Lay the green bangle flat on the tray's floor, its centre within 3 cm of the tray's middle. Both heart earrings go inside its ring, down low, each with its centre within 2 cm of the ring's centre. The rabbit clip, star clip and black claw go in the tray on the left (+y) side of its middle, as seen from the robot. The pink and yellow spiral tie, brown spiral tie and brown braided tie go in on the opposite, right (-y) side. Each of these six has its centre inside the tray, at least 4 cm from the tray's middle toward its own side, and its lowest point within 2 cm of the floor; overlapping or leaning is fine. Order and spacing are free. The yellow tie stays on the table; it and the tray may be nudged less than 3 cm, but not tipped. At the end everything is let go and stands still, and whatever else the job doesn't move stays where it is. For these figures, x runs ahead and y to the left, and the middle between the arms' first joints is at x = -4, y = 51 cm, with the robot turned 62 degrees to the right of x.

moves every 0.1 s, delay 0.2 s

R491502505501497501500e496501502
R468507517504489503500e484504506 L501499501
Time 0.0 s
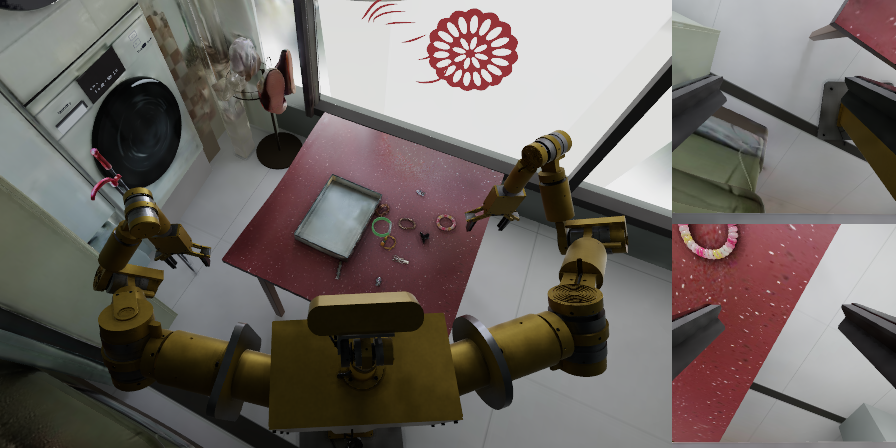C560 R619780407498600499600502503092e655728371 L383780378500600498600500505092e348733351

R436513530508478506500e469508511 L501499501
R407513537511470508500e457508514
R389508537514465508500e448506515
R384500533517464507500e445502514
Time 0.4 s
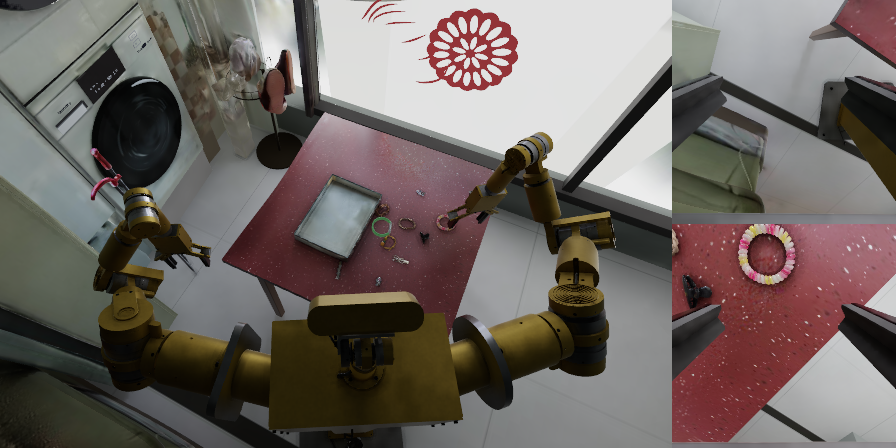C560 R600784416491599506596507527092e647730373 L383780378500600498600500505092e348733351

R390494524517466505500e449499511
R410491514514473503500e458496508
R443492506509483502500e473496505
R478496501504493500500e489498502
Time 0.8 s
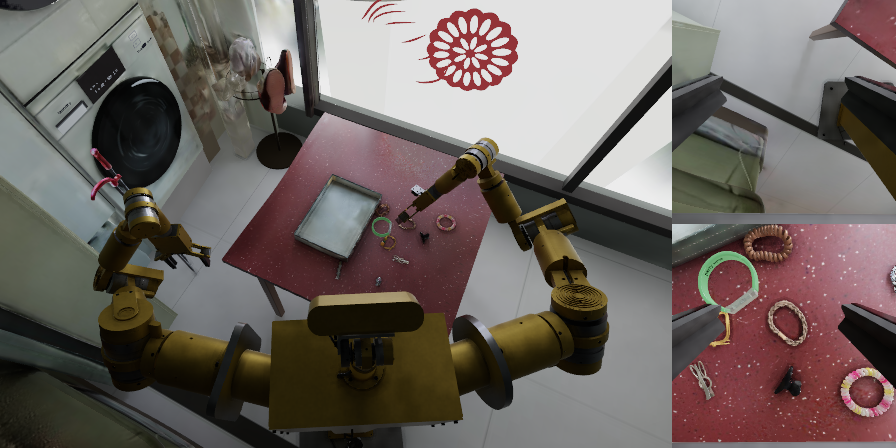C560 R555784427474594521570504571092e628732377 L383780378500600498600500505092e348733351

R497500499
hold
R502500500
R503500501
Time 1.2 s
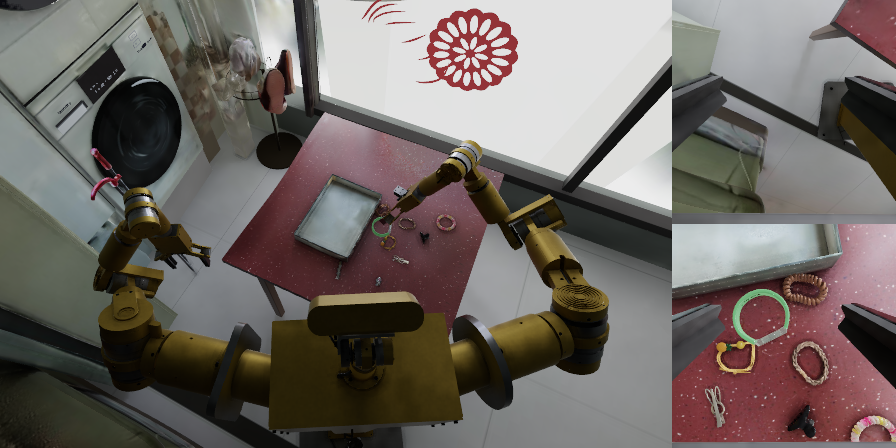C560 R544783428470592523562500578092e622731378 L383780378500600498600500505092e348733351

R503501501
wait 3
R500500500500501500460
R500500500500501500460
R500500500500500500460
R500500500500500500460
R500500500500500500477
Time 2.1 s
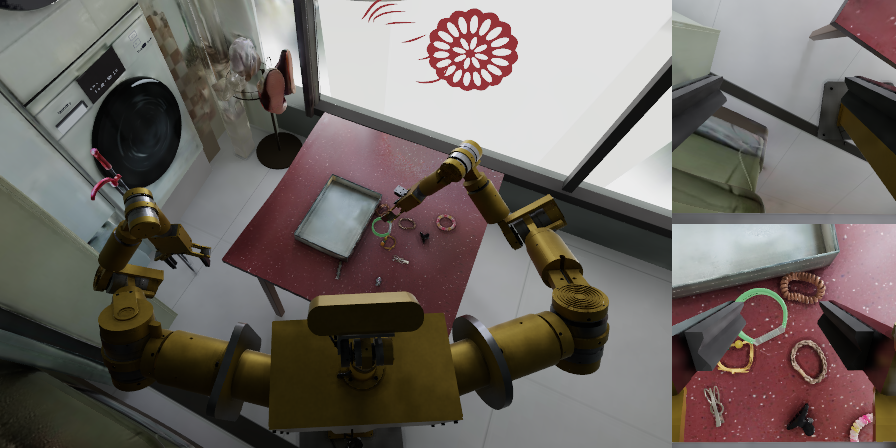C560 R544783428470593524563500578055e622731378 L383780378500600498600500505092e348733351

R500500500500500500489
hold
hold
R500505500500504500500
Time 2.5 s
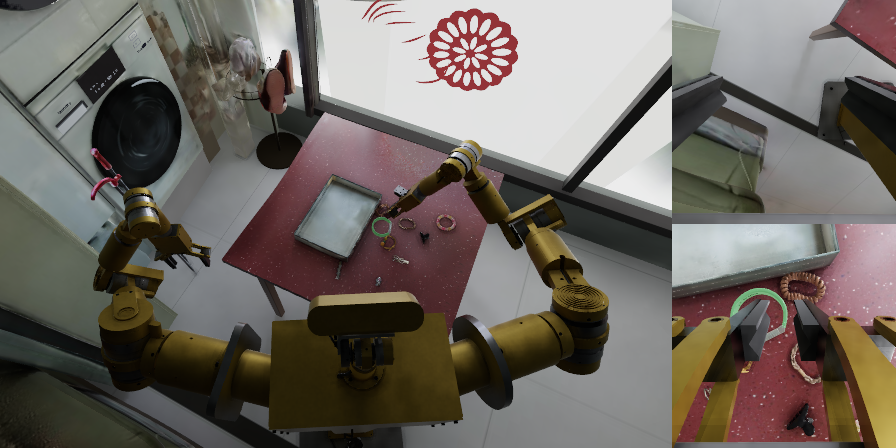C560 R544783428470593524563500578022e622731378 L383780378500600498600500505092e348733351

R501510500500508500500
R501512499499508500500
R500513498499507500500
R500513499500506500500
R500513499500505500500
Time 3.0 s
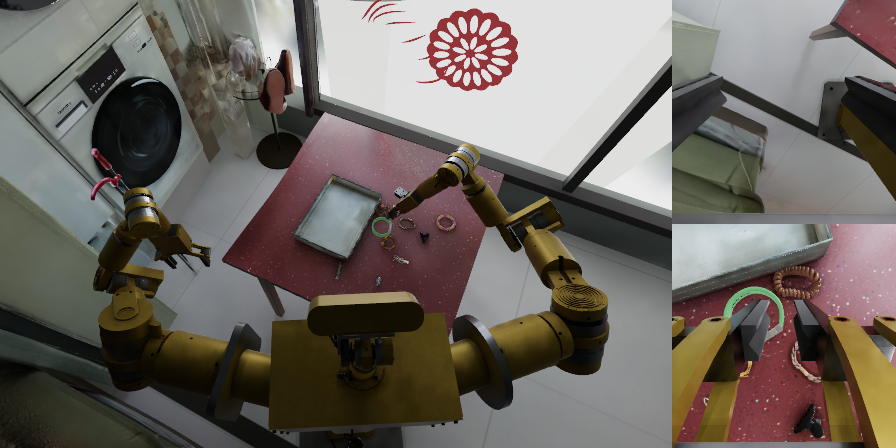C560 R545786429473593526571500571022e621733377 L383780378500600498600500505092e348733351

R500513498500503500500
R500512498
R500513499
R500513500
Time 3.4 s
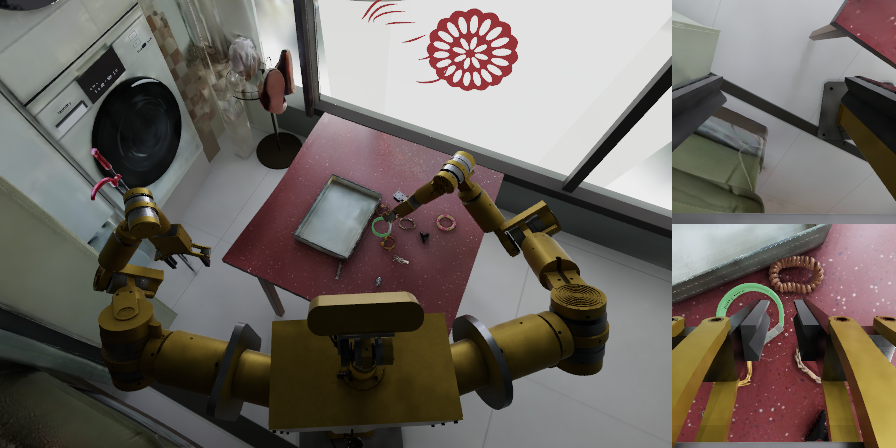C560 R545791428475593528575500566022e621736375 L383780378500600498600500505092e348733351

R501513499
R501513499
R500510499
R500507499
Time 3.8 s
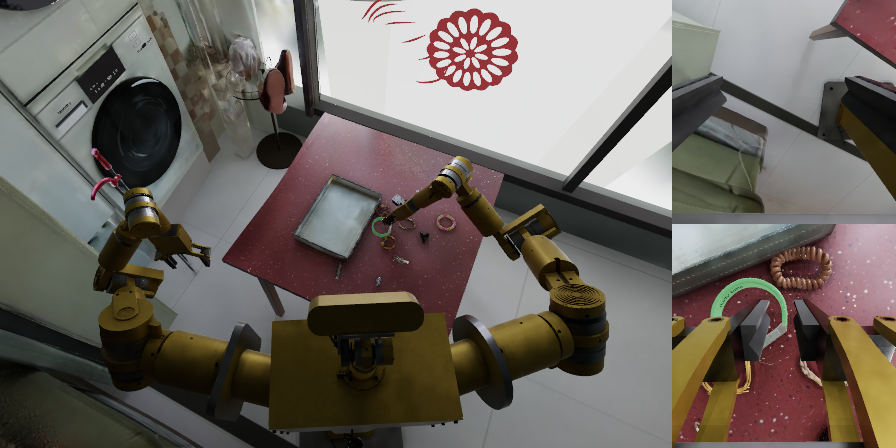C560 R544796428474592528575501566022e622739373 L383780378500600498600500505092e348733351

R500503500500501500495
R500501500500501500495
R500500500500500500494
R500500500500500500494
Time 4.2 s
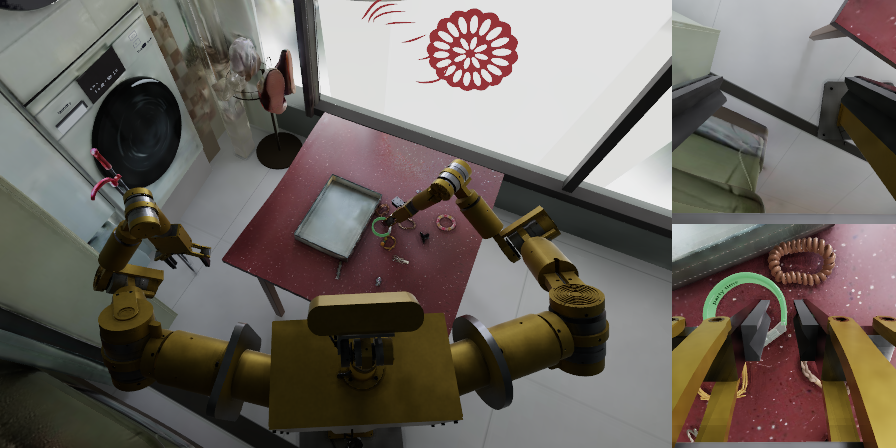C560 R545798428475593528575500566020e622740373 L383780378500600498600500505092e348733351

R500500500500500500494
R500500500500500500495
R501500500500500500495
R500500499500500500495
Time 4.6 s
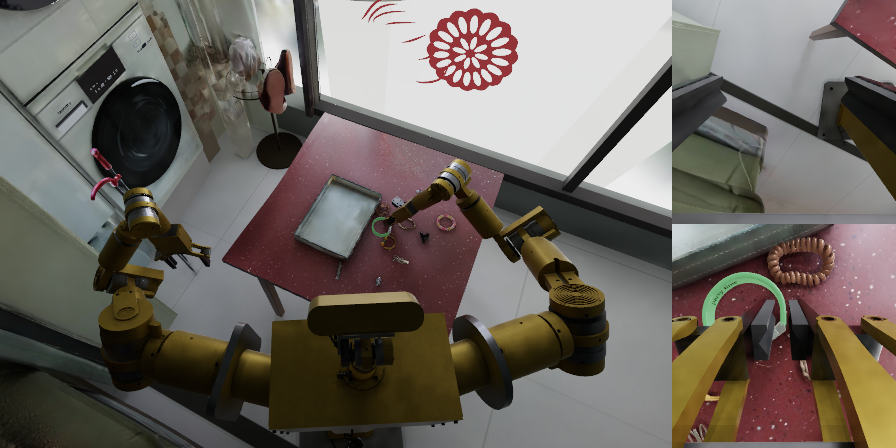C560 R545798428475593528575500566012e622740373 L383780378500600498600500505092e348733351

R500500500500500500495
R500500500500500500495
R500500500500500500495
R500500500500500500495
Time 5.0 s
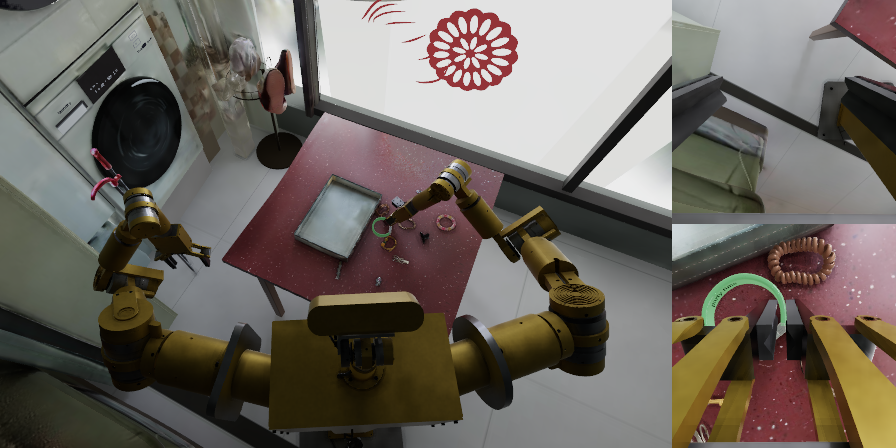C560 R545798428475593528575500566007e622740373 L383780378500600498600500505092e348733351

R500495500500500500507
R500489500
R500486500
R500485501
R499485502
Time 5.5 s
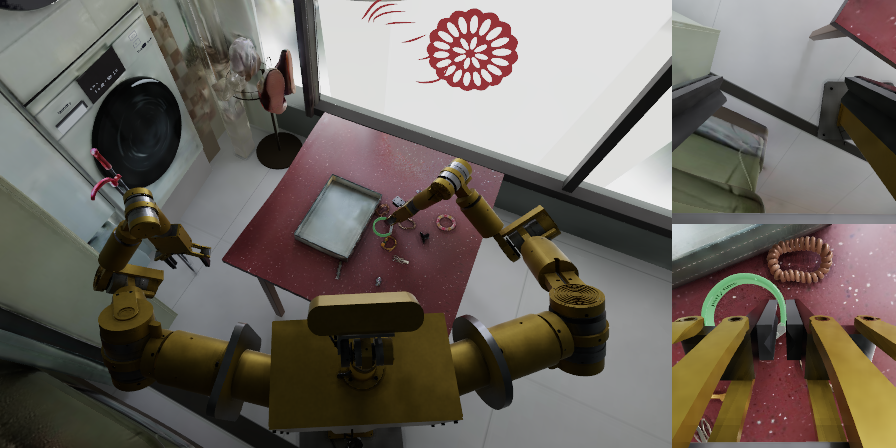C560 R545796428476593528575500566007e622739373 L383780378500600498600500505092e348733351

R498485502
R496486502
R494486502500501500500
R493486502
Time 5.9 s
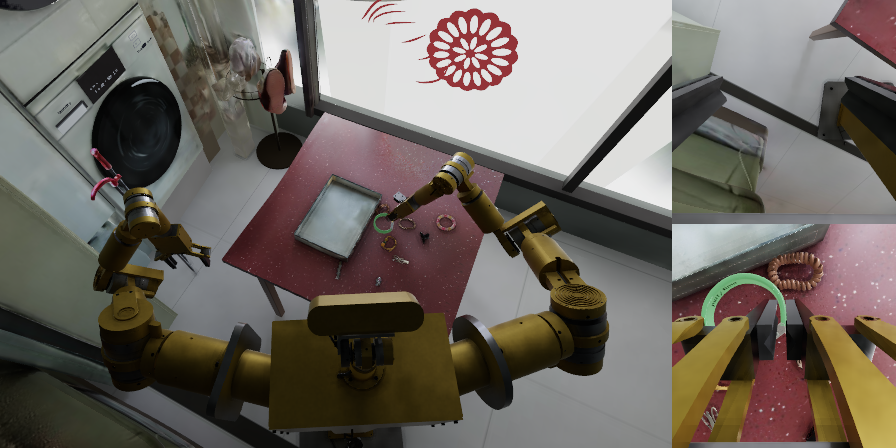C560 R545790428476593528575500566007e620736375 L383780378500600498600500505092e348733351

R492486502500502500500
R495492501
R497497501
hold
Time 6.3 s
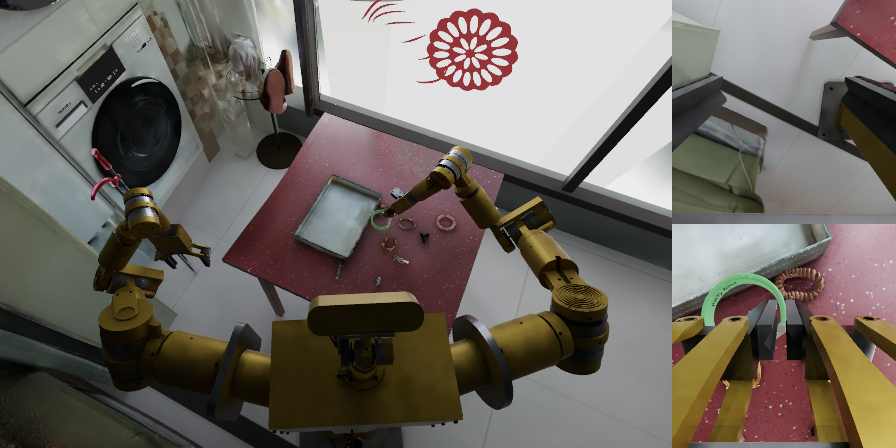C560 R543785428476593528577500564007e617733377 L383780378500600498600500505092e348733351

hold
hold
R495499503500500501500e497500500
R483498510500502502500e484498501
R468497518500505502500e467495501
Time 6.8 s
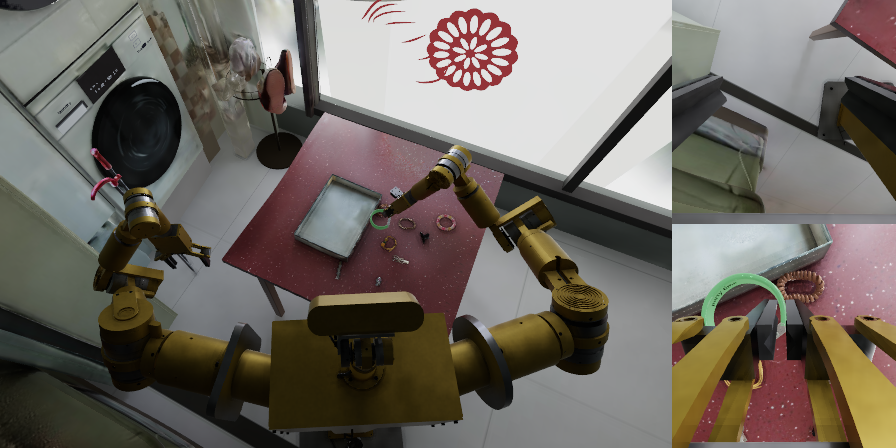C560 R542785429476593528577500564007e615732377 L383780378500600498600500505092e348733351

R455497519500506502500e454491500
R448498515500505502500e447488497
R448499508500503501500e447486494
R452501501499502499500e450484492
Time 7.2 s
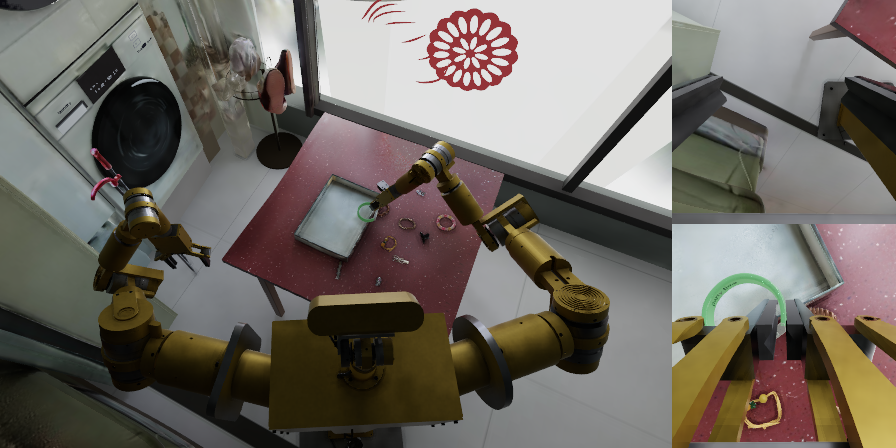C560 R529785436477592531582502558007e602730377 L383780378500600498600500505092e348733351

R461501496e459485492
R474500495500499499500e475490494
R489500497e489495497
R497499499
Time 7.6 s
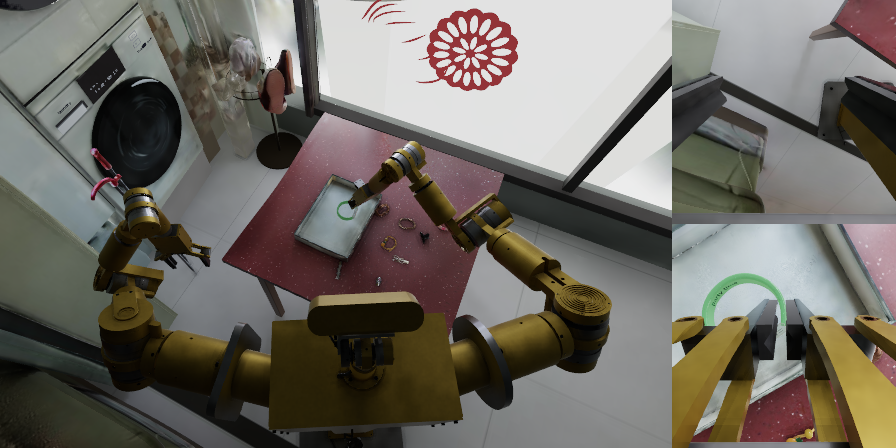C560 R513786437479593531584501555007e585725374 L383780378500600498600500505092e348733351

hold
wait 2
R497504500500500500490
R494508501
R493510500
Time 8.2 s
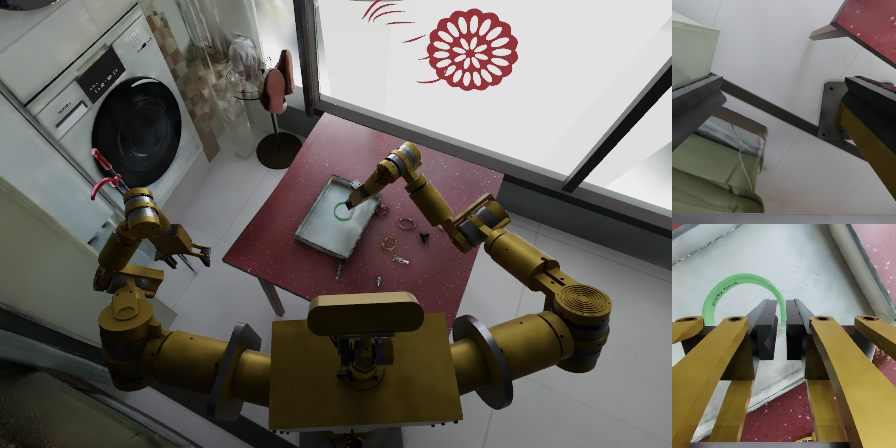C560 R511786437479593531584501555007e583724373 L383780378500600498600500505092e348733351

R494510500
R496511500
R497512499
R499512499
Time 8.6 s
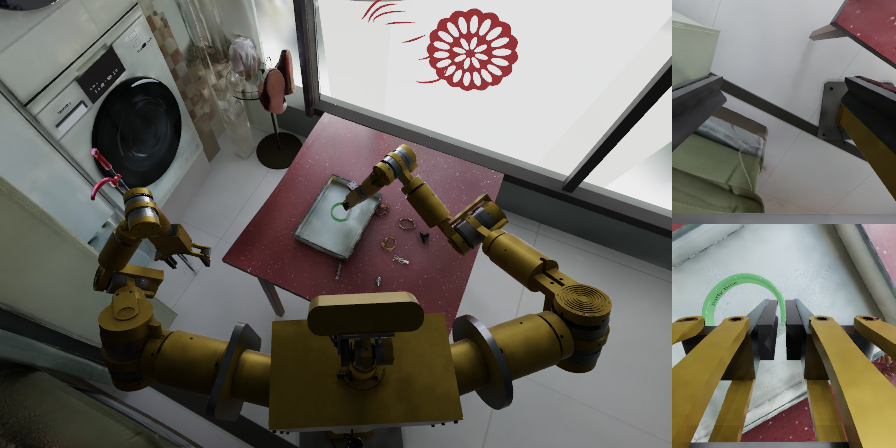C560 R509789438479592532584501555007e582724372 L383780378500600498600500505092e348733351

R500512499
R500513499
R500513499
R501510499
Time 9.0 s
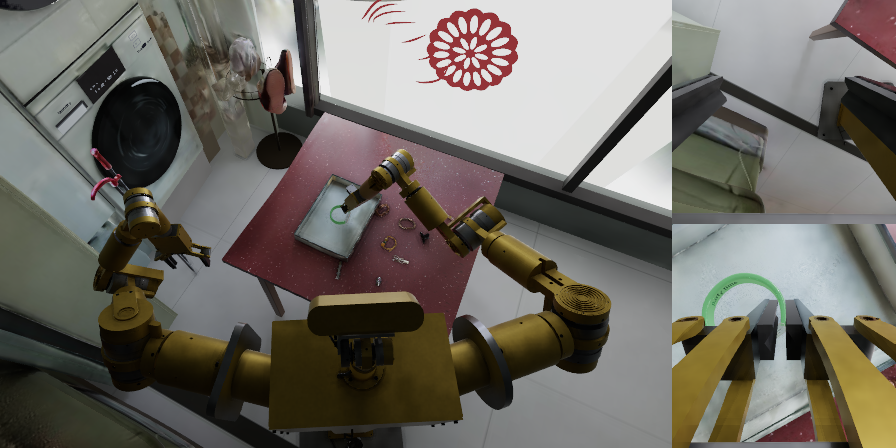C560 R508793437479592531584501555006e581726371 L383780378500600498600500505092e348733351

R501507500
R500504500500500500514
R500502499500500500513
R501495500500500500511
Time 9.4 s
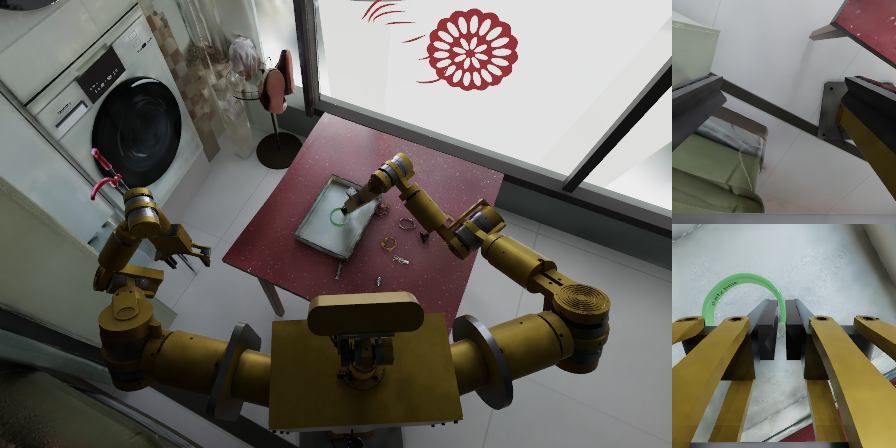C560 R508797437479593531584501555007e582728370 L383780378500600498600500505092e348733351

R501490500e501491505
R500487501
R501486502
R500487500
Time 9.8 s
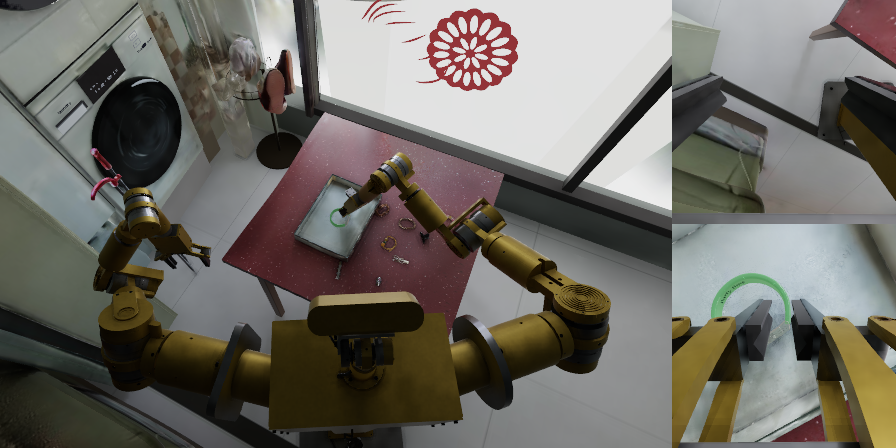C560 R507795436478593531583501556017e582727371 L383780378500600498600500505092e348733351

R500487499500499500500
R501487498500496500500
R501488497500494500500
R503489496500493500515
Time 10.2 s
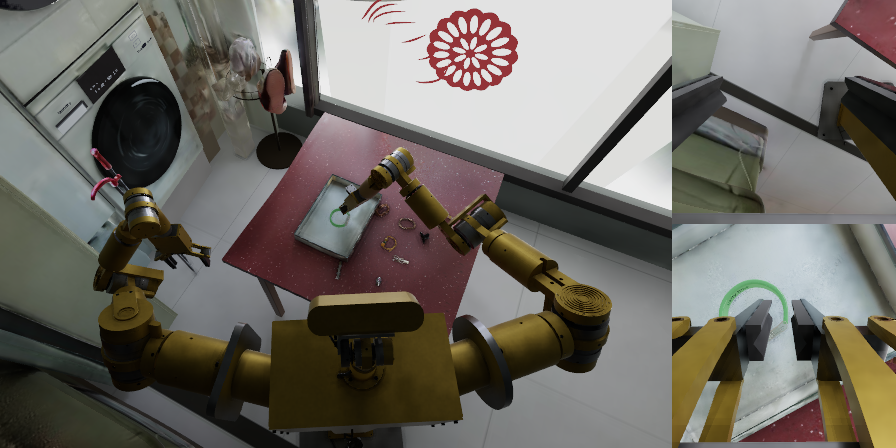C560 R508790436478593531582500557017e582724372 L383780378500600498600500505092e348733351

R503489494500493500515
R503494498500496500511
R502499501
hold
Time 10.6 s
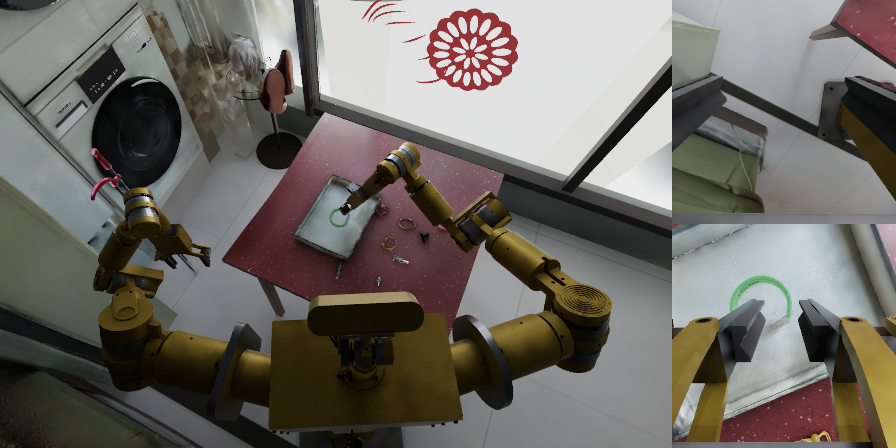C560 R508786434475593528576500565031e584724374 L383780378500600498600500505092e348733351

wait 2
R499499499500499500500e500500500
R498498495501495499500e502499501
R496497490502489498500e503499502
R495496486502484496500e505497503
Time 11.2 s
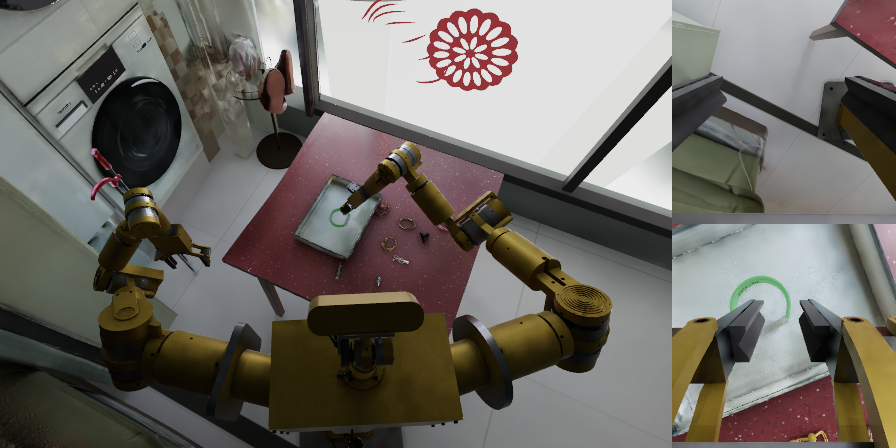C560 R508785433475593528575500566032e585724374 L383780378500600498600500505092e348733351

R494496481503479495500e505496504
R494495477504475495500e508496504
R496497472503472494500e510495505
R500499468503469493500e510494506
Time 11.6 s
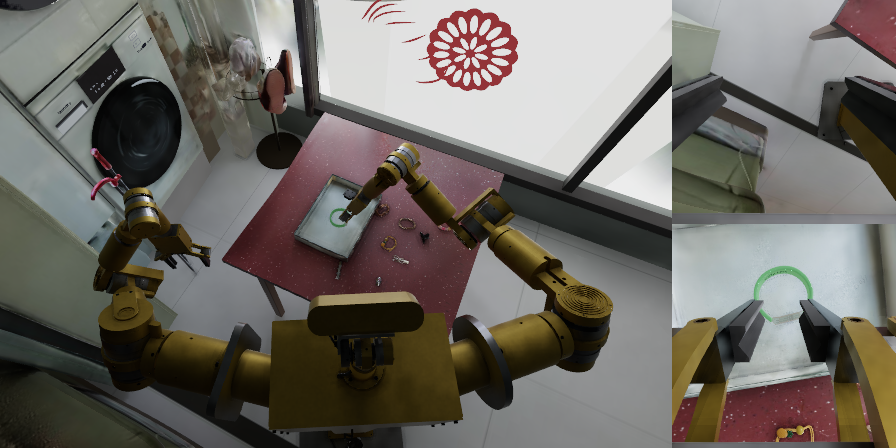C560 R506784426473593524554494584032e587722375 L383780378500600498600500505092e348733351

R503500464503467492500e511494506
R507503461503465492500e511493506
R511505459503464492500e512493506
R517507459502465491500e512492506
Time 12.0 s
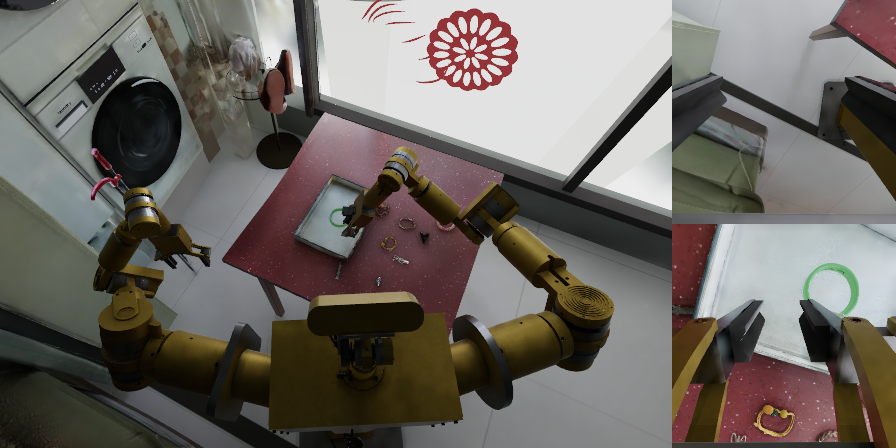C560 R506783410473595515507486599032e591720378 L383780378500600498600500505092e348733351

R522507458501465491500e511491506
R525507459499466492500e512492505
R528508462498468492500e511493505
R529508465498470493500e510493504
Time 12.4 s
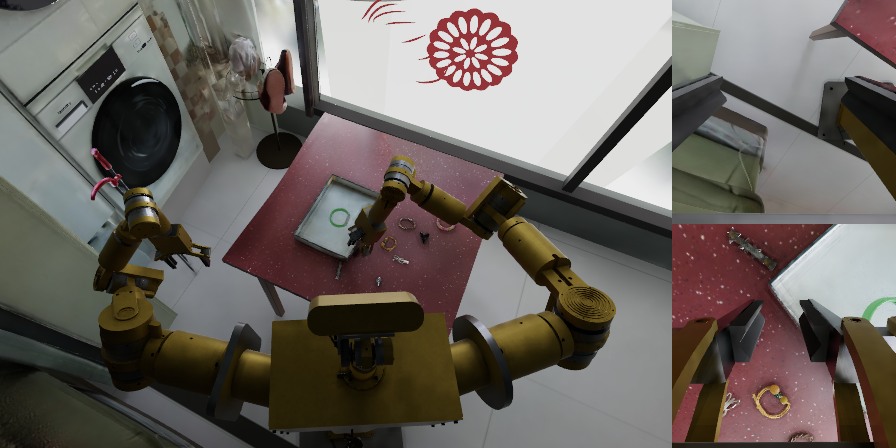C560 R513786392479598504453486587032e596717380 L383780378500600498600500505092e348733351

R528507468498473494500e510493504
R527505473498478494500e508494503
R523504479498482495500e506495503
R517503484498487497500e505496502
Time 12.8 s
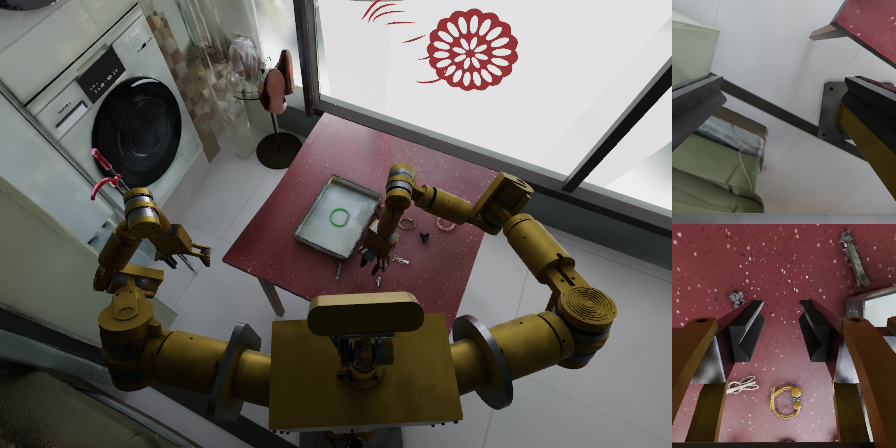C560 R525789377489599494419495559032e600715382 L383780378500600498600500505092e348733351

R511501491499493498500e504498501
R505500498e501499500
hold
hold
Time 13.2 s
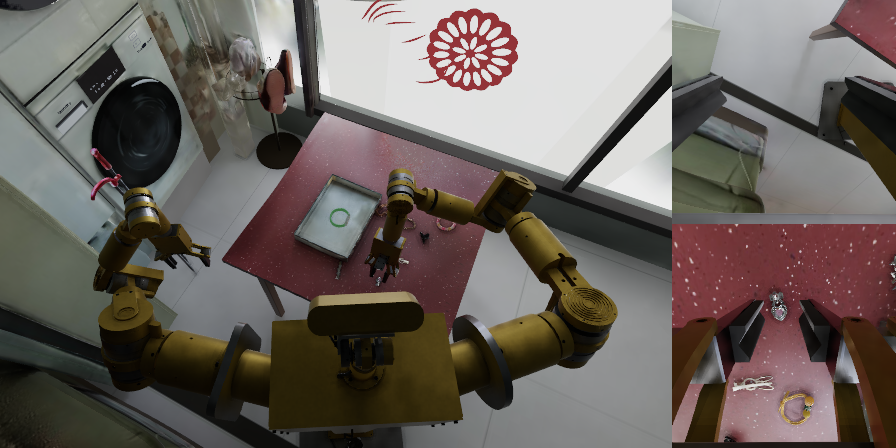C560 R532790371494599491411499545032e602714383 L383780378500600498600500505092e348733351

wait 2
R501506499
R502511497500499500500
R501513497
R501514498
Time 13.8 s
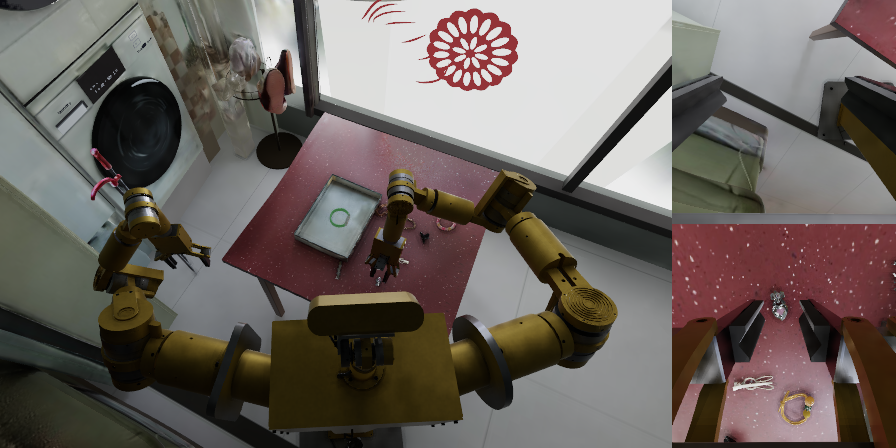C560 R532791371495599491410499544032e602714383 L383780378500600498600500505092e348733351

R501515499
R501515500
R500509499
R500504499
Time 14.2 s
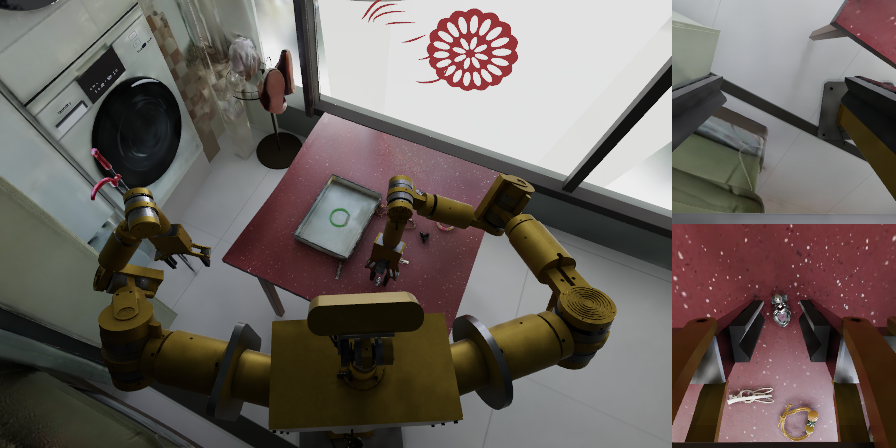C560 R532797371494599491410499544032e603717382 L383780378500600498600500505092e348733351

R500504500
R500503500499500500494
R500501499499500500494
R500501500500500500489
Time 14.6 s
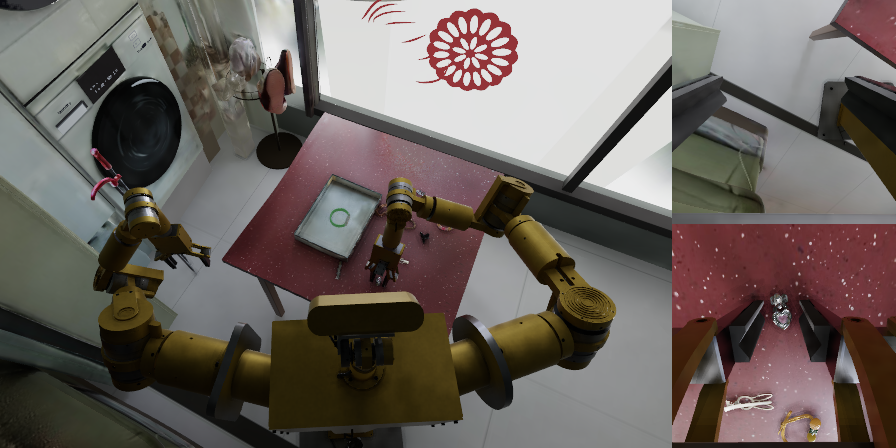C560 R532799371495599491410499544031e603718381 L383780378500600498600500505092e348733351

R500501500500500500489
R500500500500500500489
R500500500500500500490
R499500500500500500491
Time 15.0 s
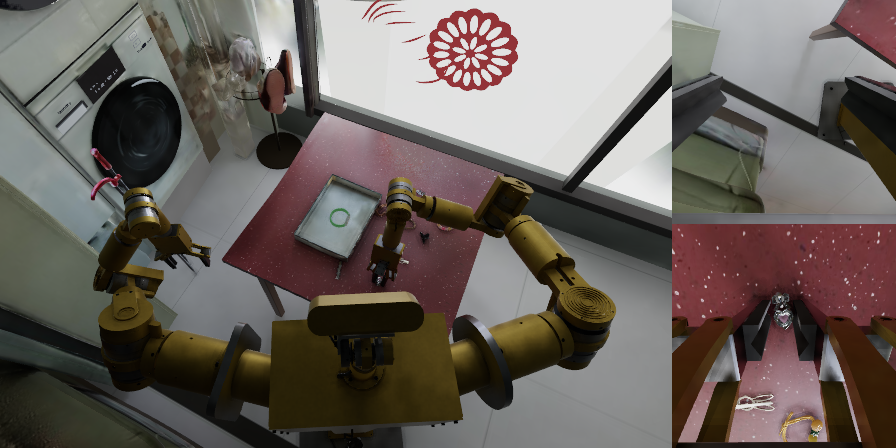C560 R533799371495599490410500544019e603718381 L383780378500600498600500505092e348733351

R499500500500500500491
R499500500500500501494
R499500500500500501495
R500495501500500500504
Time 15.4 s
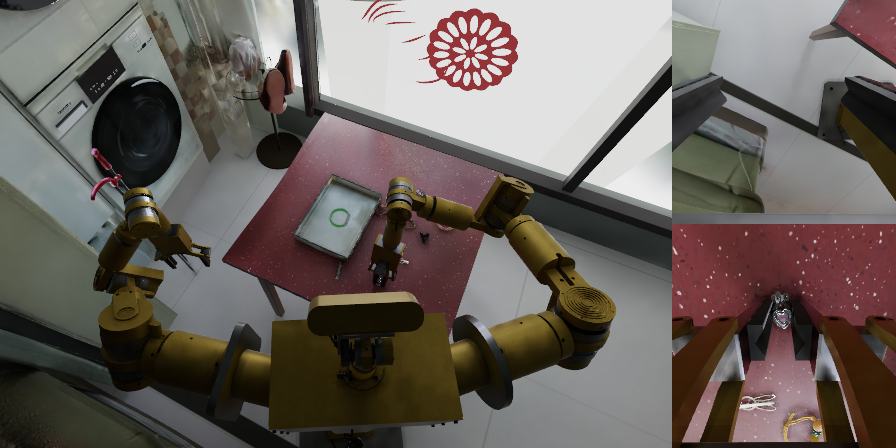C560 R533799370495599490410500544016e603718381 L383780378500600498600500505092e348733351

R500489500
R499487500
R499486501
R499486502501503500500
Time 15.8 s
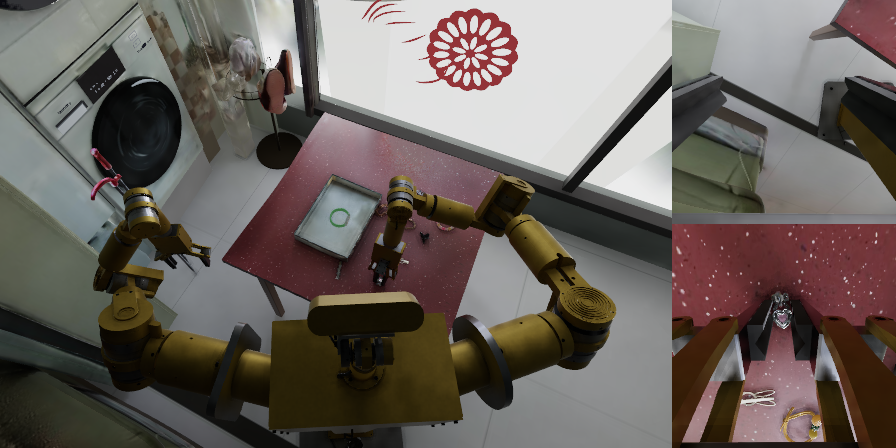C560 R533797371495599490410500544016e603717382 L383780378500600498600500505092e348733351

R498486503501505500500
R496487505500507500500
R496488507500510500500
R497493504500506501500
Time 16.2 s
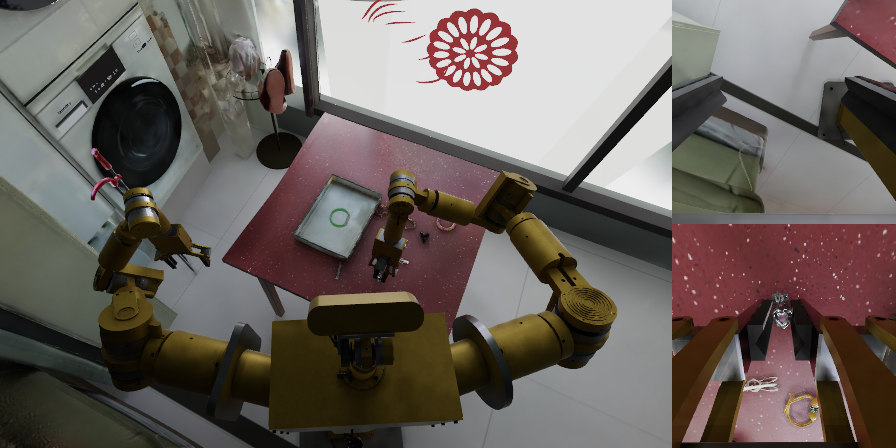C560 R533792372495599491412500548016e603715383 L383780378500600498600500505092e348733351

R499498501
hold
hold
hold
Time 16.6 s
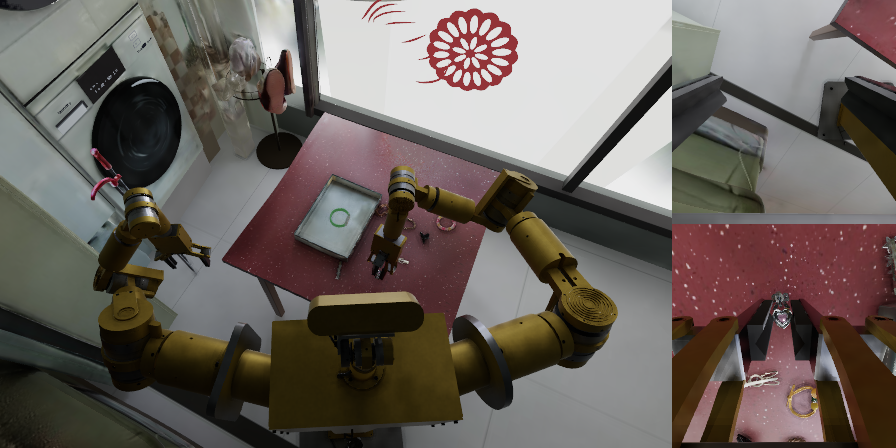C560 R532789373494599491416499554016e602713383 L383780378500600498600500505092e348733351

R494499504500504501500e497500499
R478496517502512504500e493503498
R459491533503523509500e488507496
R448487547502533513500e484511494
R447486558500540514500e481513492
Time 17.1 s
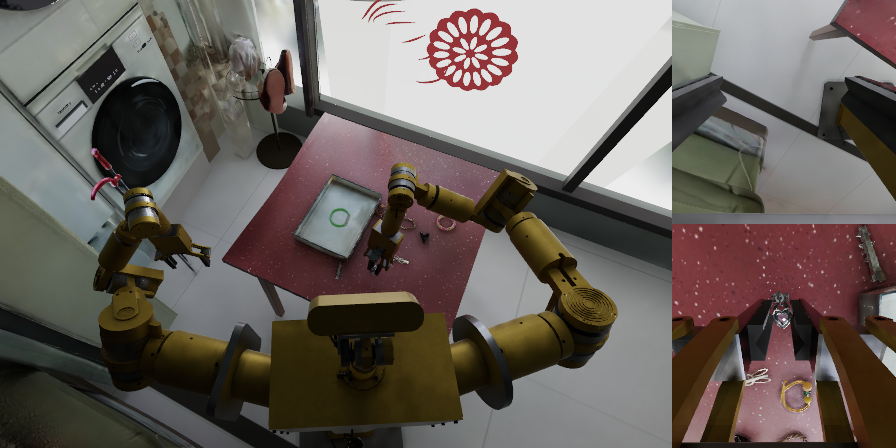C560 R525787379488599494424494565015e601714382 L383780378500600498600500505092e348733351

R453487564498545515500e479513491
R463490565495546514500e479513490
R477497562493544513500e479513489
R488504553492541511500e481512490
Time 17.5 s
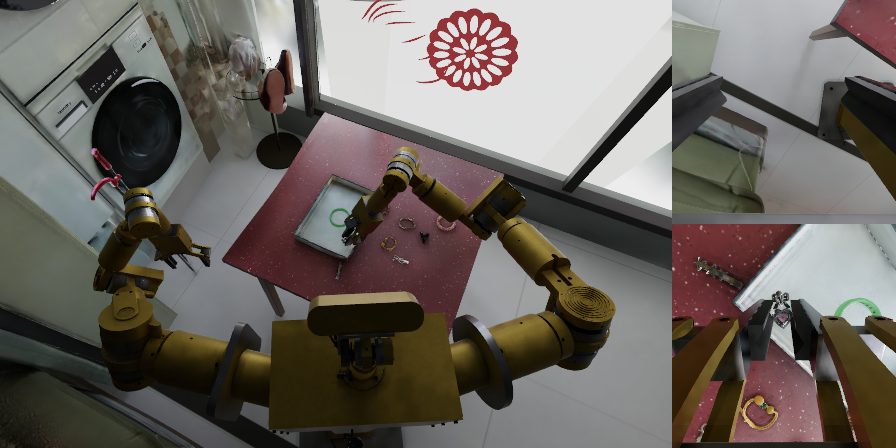C560 R505781405468595508479485597015e594719379 L383780378500600498600500505092e348733351

R497511541491535508500e484509491
R501512528493526505500e488506493
R501509514496515503500e493504496
R500504504498505501500e497502498
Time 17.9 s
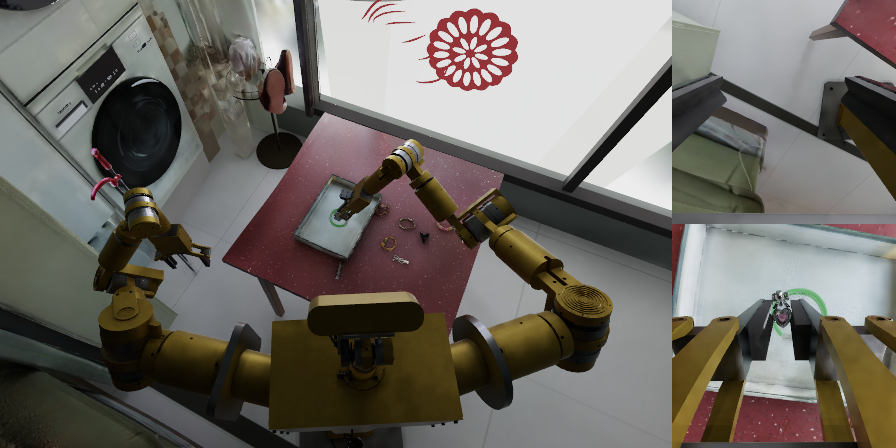C560 R500783427463591518537496593015e587723375 L383780378500600498600500505092e348733351

hold
hold
hold
hold
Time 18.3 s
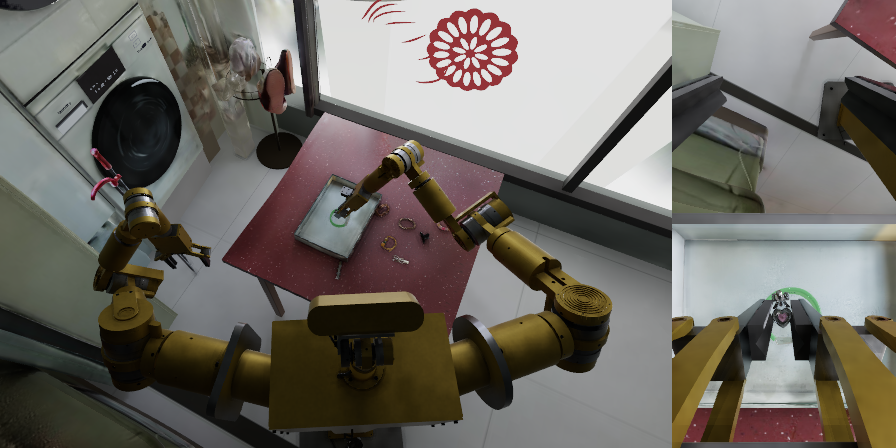C560 R501785429464591518545500589015e585724374 L383780378500600498600500505092e348733351

R498505501500500500490
R497510502
R498513501
R499514500
R500514499
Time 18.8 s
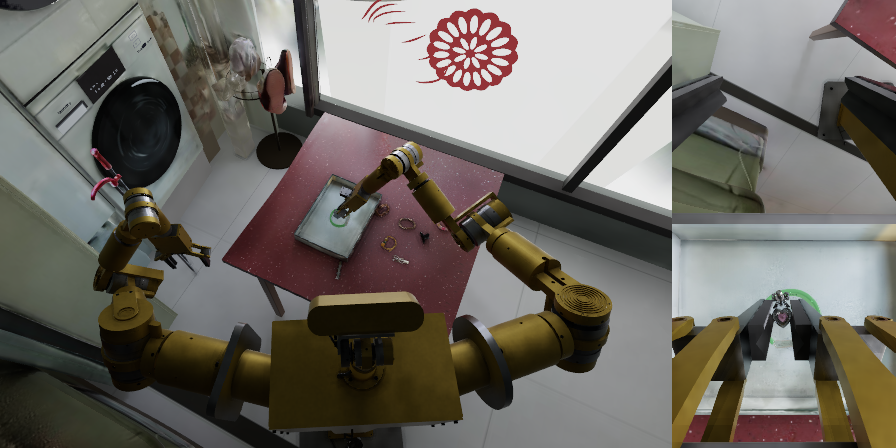C560 R500787430463591519545500589015e585724374 L383780378500600498600500505092e348733351

R500514499
R500511499
R501507499
R500503500500500500514
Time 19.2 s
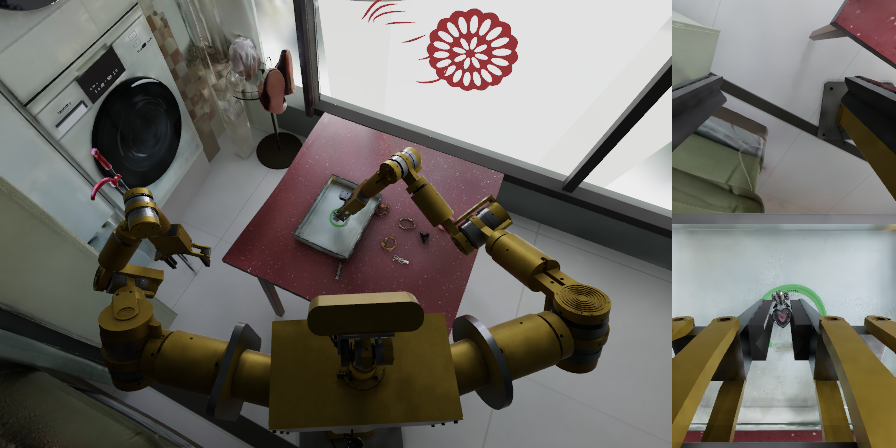C560 R499792430463591519545500589015e585726373 L383780378500600498600500505092e348733351

R500501500500500500512
R500496500500500500510
R500490500
R500488500
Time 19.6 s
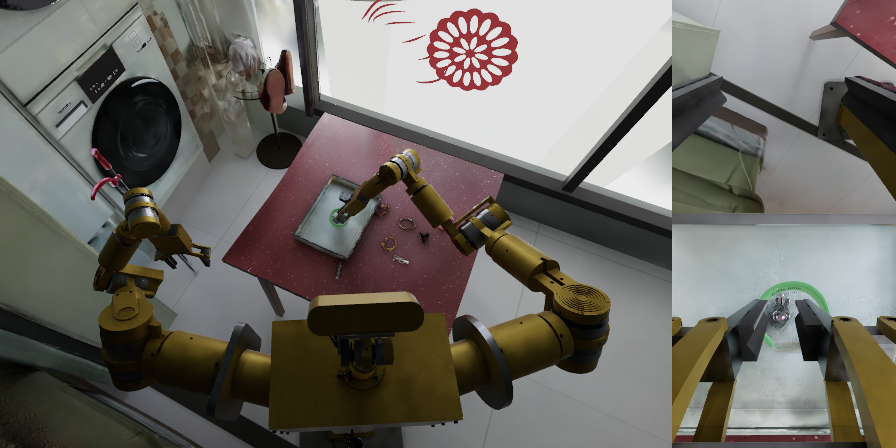C560 R499793430463591518545500589025e585727373 L383780378500600498600500505092e348733351

R500487501
R501488501
R501488501
R502488502500502500500
